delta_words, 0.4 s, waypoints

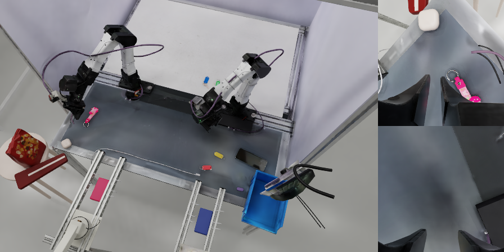R 101 1283 637, -9 99 12, 71 -2 70, 43. L -589 1229 674, -49 68 -54, -49 30 82, 15. Camera 1351, -1 89 45, 100 1 0

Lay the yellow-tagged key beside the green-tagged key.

R right 33 down 11 near 123 tipnear 3 ccw 16 tipright 3 open 1 L right 0 open 1
